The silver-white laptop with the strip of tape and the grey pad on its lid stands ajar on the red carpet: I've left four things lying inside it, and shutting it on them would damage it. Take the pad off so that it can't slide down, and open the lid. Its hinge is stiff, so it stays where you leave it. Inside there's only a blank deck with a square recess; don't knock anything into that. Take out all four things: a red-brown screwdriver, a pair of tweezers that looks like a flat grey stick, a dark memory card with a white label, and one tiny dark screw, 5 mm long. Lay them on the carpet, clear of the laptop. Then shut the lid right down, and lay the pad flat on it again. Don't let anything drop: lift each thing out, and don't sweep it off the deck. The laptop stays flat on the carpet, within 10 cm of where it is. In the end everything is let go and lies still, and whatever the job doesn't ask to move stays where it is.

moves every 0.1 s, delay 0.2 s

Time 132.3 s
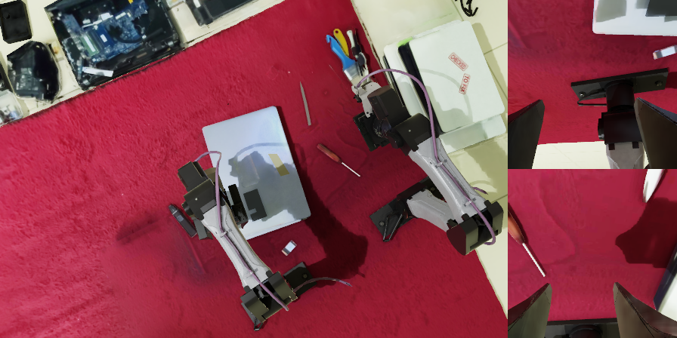C584 R577834307483594528586500551053 L478828244506599486594499533078

hold
hold
hold
hold
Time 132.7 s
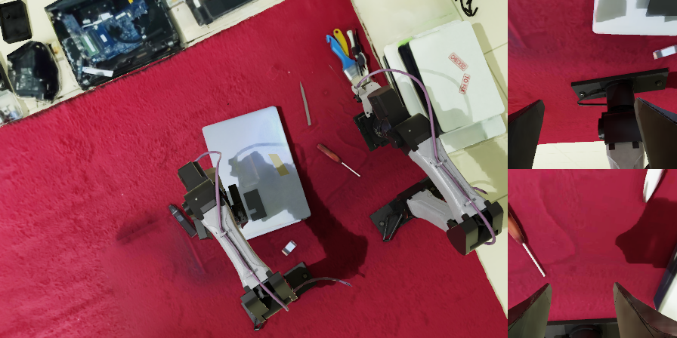C584 R577834307483594528586500551053 L478828244506599486594499533078

hold
hold
hold
hold
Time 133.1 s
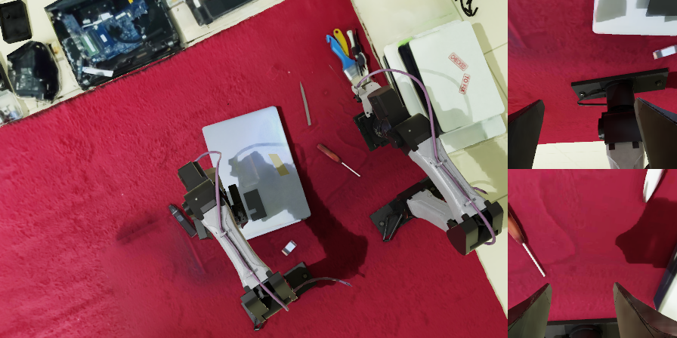C584 R577834307483594528586500551053 L478828244506599486594499533078

hold
hold
hold
hold
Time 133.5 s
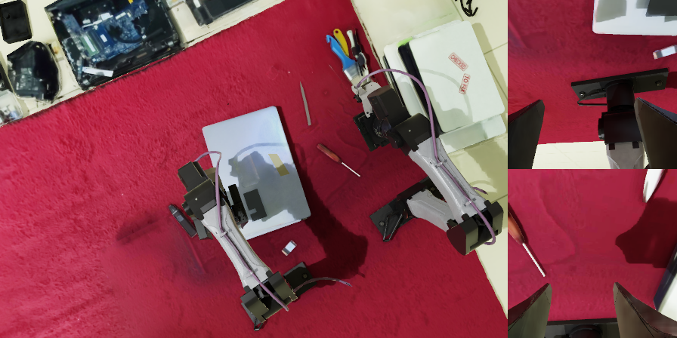C584 R577834307483594528586500551053 L478828244506599486594499533078

done
